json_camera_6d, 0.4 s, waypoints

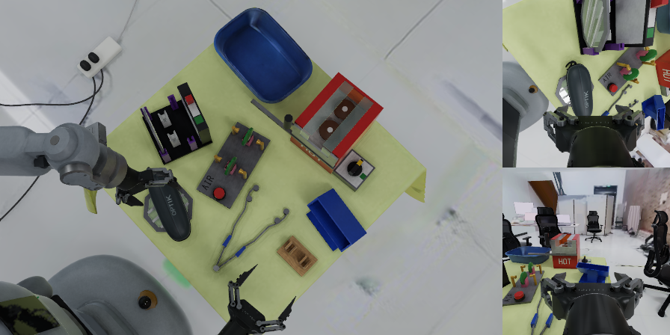R 54 238 1264, 61 -68 40, 77 62 -14, 102. L -203 65 1351, 43 31 85, 88 -37 -30, 102. Camera 1448, 0 -22 -98
{"right": {"position": [0.054, 0.238, 1.264], "rotation": [0.150, -0.400, -0.904, 0.775, 0.616, -0.143], "gripper": 0.102}, "left": {"position": [-0.203, 0.065, 1.351], "rotation": [-0.221, -0.874, 0.433, 0.877, -0.372, -0.303], "gripper": 0.102}}

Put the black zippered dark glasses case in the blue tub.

{"right": {"position": [0.054, 0.238, 1.264], "rotation": [0.150, -0.400, -0.904, 0.775, 0.616, -0.143], "gripper": 0.102}, "left": {"position": [-0.204, 0.084, 1.359], "rotation": [-0.278, -0.805, 0.525, 0.861, -0.450, -0.235], "gripper": 0.102}}
